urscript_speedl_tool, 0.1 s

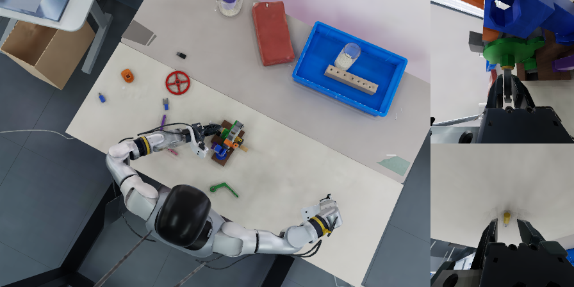R 400 1448 30, 27 96 9, -27 -1 96, 33. L 11 1391 296, 92 27 27, -20 94 -27, 12. Camera 1468, 0 98 17, 100 0 0

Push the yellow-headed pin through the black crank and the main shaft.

speedl(in_tool([0.000, 0.000, 0.000, 0.00, 0.00, 0.00]), a=5) # right
rq_move(166) # right
speedl(in_tool([0.000, 0.000, 0.000, 0.00, 0.00, 0.00]), a=5) # left
rq_move(255) # left
